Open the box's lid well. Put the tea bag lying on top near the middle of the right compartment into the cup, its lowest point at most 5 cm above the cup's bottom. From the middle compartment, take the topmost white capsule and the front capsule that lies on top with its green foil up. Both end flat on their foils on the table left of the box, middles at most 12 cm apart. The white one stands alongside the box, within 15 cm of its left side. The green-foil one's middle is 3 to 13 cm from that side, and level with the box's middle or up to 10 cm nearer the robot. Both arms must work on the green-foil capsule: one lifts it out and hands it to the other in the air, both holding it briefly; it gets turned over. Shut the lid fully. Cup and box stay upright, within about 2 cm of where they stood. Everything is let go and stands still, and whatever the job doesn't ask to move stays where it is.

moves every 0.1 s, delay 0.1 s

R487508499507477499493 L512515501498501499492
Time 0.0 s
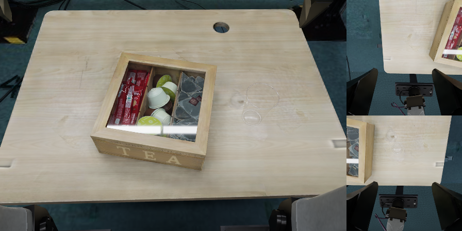C558 R560563330493591541600505505087 L435562325497588547600503501087

R474516498515455499493 L525531502497501497492
R463520495525438497489 L536543500495503496487
R457511497536431496493 L540540499497504497491
R455504501546430494489 L539536499499504498486
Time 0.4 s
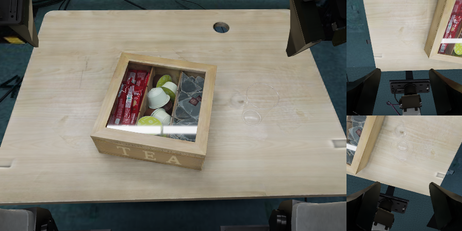C558 R552574325474588541588503548075 L445577324504593536600498494072

R453502504551430493493 L538537499499504499491
R454506501552436492489 L538539498498504500487
R456507498553441493493 L538540498497504500492
R460509492549450494490 L536540497495504501487
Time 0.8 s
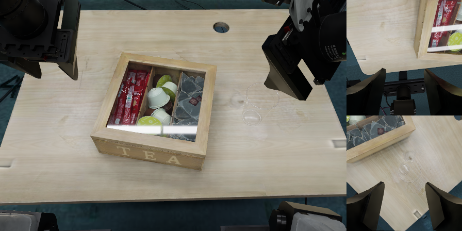C558 R540583319449571549544472585062 L458593320507596526599496485056

R463509488545458495493 L534540496494505502491
R470508485539468497495 L524539496491503503493
R473509481533474498500 L516540496488502504500
R476507479530479499500 L507535499487500505500
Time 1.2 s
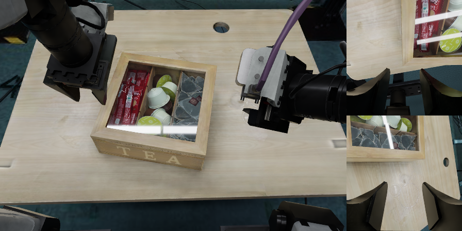C558 R532593312434556550512443581056 L467605318507599516598496479047

R478507477528482499500 L503533499487499505500
R479509475528484498500 L501521499491499504500
R479511474528486498500 L499511497495499503500
R484506483521489499500 L499502497
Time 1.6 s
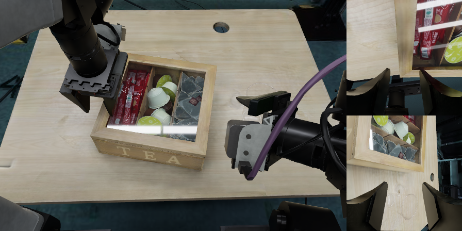C558 R528599304430545555500423564056 L468613318504600505598497479047

R489498491513492500500 L499500496
R493492498507495501500 L499500496
R494492499505496502500 L499500496
R495492499505496502500 L500500496
